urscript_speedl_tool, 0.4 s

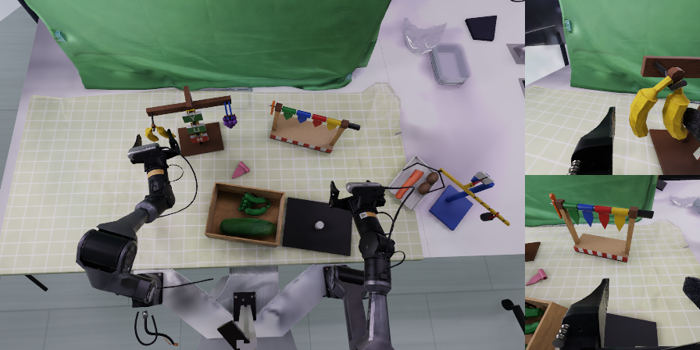R 303 851 245, -3 57 82, 100 1 3, 98. L -281 896 405, -21 19 96, 98 -1 22, 85. Camera 1045, 5 95 30, 100 -6 0

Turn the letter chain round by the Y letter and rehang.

speedl(in_tool([0.022, -0.013, 0.016, 0.05, 0.04, -0.02]), a=5) # right
rq_move(0) # right
speedl(in_tool([0.006, 0.002, -0.032, -0.01, 0.01, -0.02]), a=5) # left
rq_move(33) # left
